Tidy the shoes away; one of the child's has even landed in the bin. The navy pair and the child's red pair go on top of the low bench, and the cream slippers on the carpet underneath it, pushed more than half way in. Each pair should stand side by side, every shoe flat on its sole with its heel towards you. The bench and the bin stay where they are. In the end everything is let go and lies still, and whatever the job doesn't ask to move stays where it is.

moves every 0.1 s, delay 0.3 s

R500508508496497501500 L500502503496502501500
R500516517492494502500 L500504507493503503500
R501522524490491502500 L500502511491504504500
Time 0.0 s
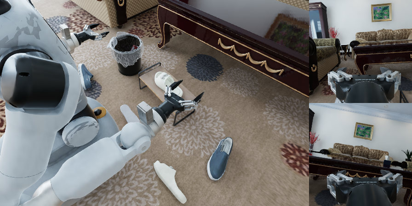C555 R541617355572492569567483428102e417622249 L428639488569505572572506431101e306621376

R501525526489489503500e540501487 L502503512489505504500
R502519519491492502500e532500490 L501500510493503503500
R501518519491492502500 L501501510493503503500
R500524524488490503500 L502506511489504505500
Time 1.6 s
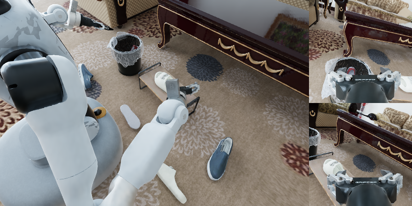C555 R540650388528546584594469485102e471622249 L433651503578550538557471423101e305610415

R504521519489487501500 L506518510490497504500
R504521518489488501500 L505518510491496505500
R503520517488488501500 L507515508493496506500e510479528
R503519517488489502500 L507514510495496507500e510472532
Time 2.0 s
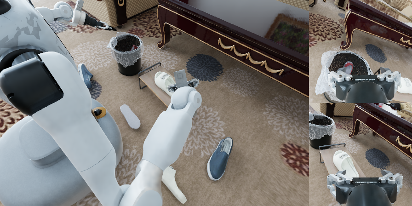C555 R539659397511560579595471509102e489620258 L436658507577556530558457431101e308603428

R503517517488489502500 L505515508498497508500
R503517516487489501500 L504516507499496509500
R503515515487490501500 L505514505500496509500e513487520
R502515515487491501500 L506511506502497508500e514486520
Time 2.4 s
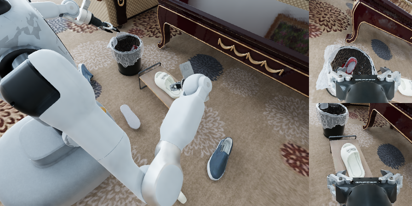C555 R539667404496573568592477530102e502618271 L439664511570565529566457438101e313597438

R503515514486492500500 L503513505503498510500
R502513513487492500500 L504513503503498509500
R502507508492495500500 L505506502502499504500e509498508
R503507506493496500500 L503504501501500504500e507493509
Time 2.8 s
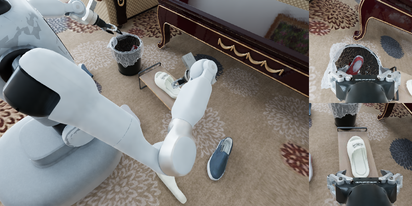C555 R539674410486585551587486547102e512615287 L440670514559574533574467442101e318594445

R502509505491496500500 L499506504502500506500
R500506508492496499500e513484526 L502506502502499504500
R501505506493496499500e512482521 L502506501502499503500
R503504502495497499500 L502503501e505492507
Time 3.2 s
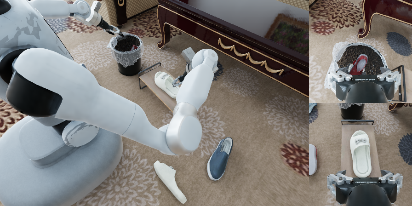C555 R539678413482591538583493556102e517612300 L441672515552577536578475442101e322596448

R501504503495498500500 L502501500500500502500e503487509
R501505503494497500500 L498501502
R500505506494496499500 L500502501
R501503504495498499500e507486515 L499502501501500501500
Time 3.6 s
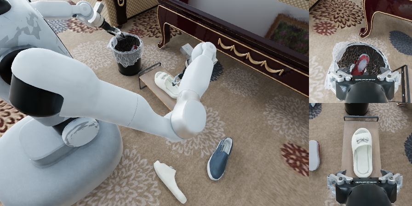C555 R539679415481594529580497560102e521607308 L442674515549579538579479442101e324597449

R501501501e506488506
R504500499 Le500495503
R503501499 Le500495503
R502501499
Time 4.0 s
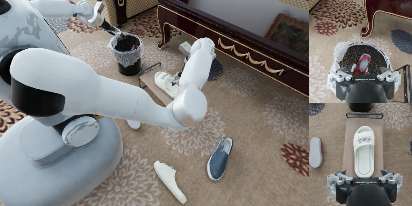C555 R538681417481596521577501564102e522604315 L442675516547579539579481442101e325595451

hold
hold
hold
hold
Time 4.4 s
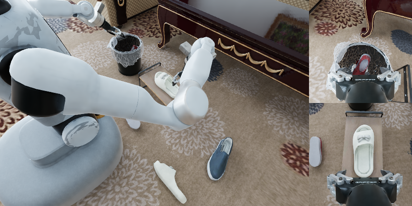C555 R539681417481596521577501563102e523603315 L442674516547579539579481442101e325594451

hold
hold
hold
hold
R500504501 L503504501501502502484
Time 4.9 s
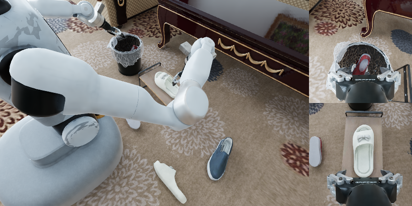C555 R539681417481596521577501563102e522603315 L442675516547579539579481442101e326595451

R500509502 L506509502502505503484
R499518503 L511518504503510506489
R497525504 L514524506505514508500e522510509
R497528503e497503509 L517526507506515509500e525508511
R498527503e497502510 L515528507506516510500
R499525503 L517529507504513508500
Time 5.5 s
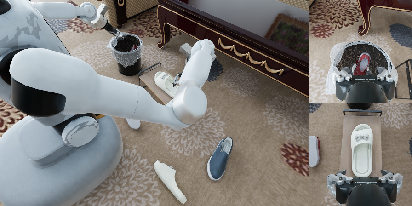C555 R540685418482596522577500563102e522604317 L446679517547580537573489432086e330598452

R496524505500499500500 L516530510503509506500
R493525503 L515531512502504503500e528507508
R494524502 L513533513e528506507
R495522503 L512534513
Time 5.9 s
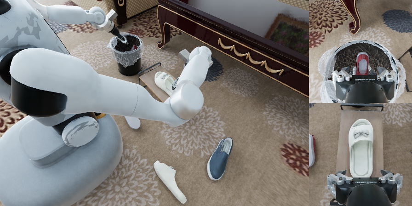C555 R540695420482596522577500564102e520605321 L453690519544583534558502418086e340603456

R495516502 L508523508
R495515501 L509522509
R495518503 L512527513e529507503
R494516502 L510525508e525504503
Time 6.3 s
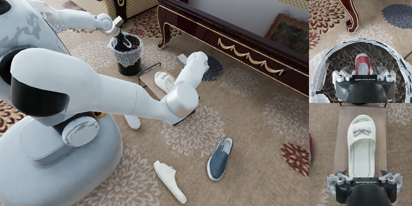C555 R538703421482596521577500564102e518608324 L459701524544583533555504417086e351606458

R495515501 L505520508
R497514502 L507518510
R495511501 L506514505
R496507499 L501508503
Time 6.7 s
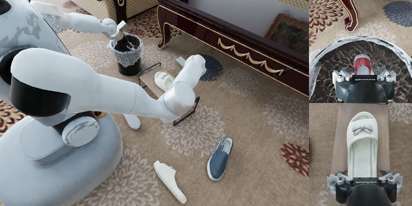C555 R537708423482596521577500564102e516610327 L464710527544583534556504417086e359609459

R498503499500500500460 L499503503500500501460
R497503500500500500460 L500502501500500501460
R497502500500500501460 L500501500500500500460
R498503499499500500460 L499502500500500500460
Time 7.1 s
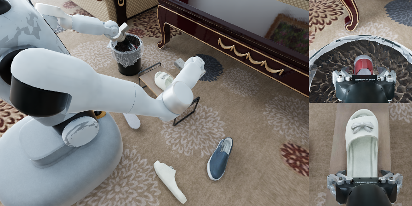C555 R537711423482596521577501564097e515611328 L465714529544583534556504417081e364611458

R498503499499500500460 L499501500500500500460
R497503499499499500460 L499501500500500500460
R497495498 L496494498
R497488498 L493487497500501501490
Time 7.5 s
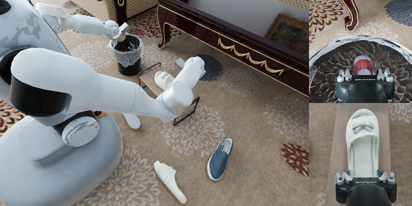C555 R537711423482596522577501563078e515611328 L466714529544584534556504417060e364611458

R495479495499499501490 L492473495502506500490e479478509
R492474494498499502490 L494463494504510499490e473471511
R491480494498499503490 L494461493506513500490
R490487495498499503490 L498462490506515501490
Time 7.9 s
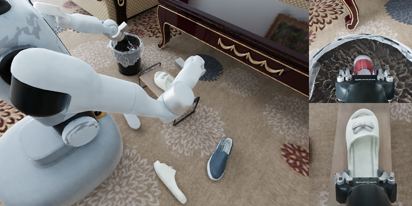C555 R536708422481596520577502564078e516610327 L463711528543584533554505416060e361609459

R492493494 L501468490505513500490
R494495496499499501490 L502467491506512500490
R494496497499499502490e505493500 L502466488506513501490
R495496498e505492501 L504469489505512501490
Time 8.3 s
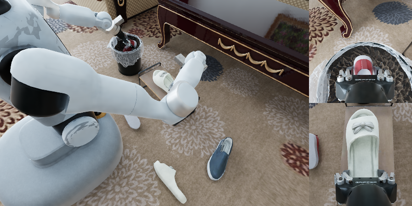C555 R533702418478596517577507564078e518608324 L460697525548582531538512408060e351598462

R501497498 L505469488507513502490
R499498500 L505468484508515503490
R498499501 L506477488505510502490
R498499501 L507481488505511502490
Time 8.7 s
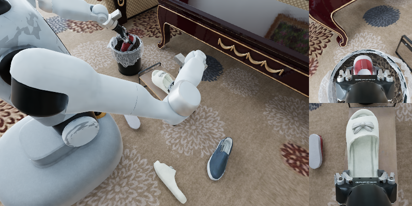C555 R532701417476596515576509564078e519606323 L461685522552580529521520404060e345591463

R498499501 L506480483507515504490
R498499501e503495503 L509476483509516504490
Re503494503 L510479483509515505490
R502499500 L506489489505509503490
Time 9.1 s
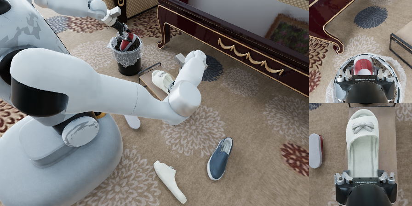C555 R532701417476596515576509564078e520606322 L462677516553581526502529404060e343587463

L506490490504508502490
L504491490505510503490
L507489489505510503490e503490503
L506492491505507502490e503491503
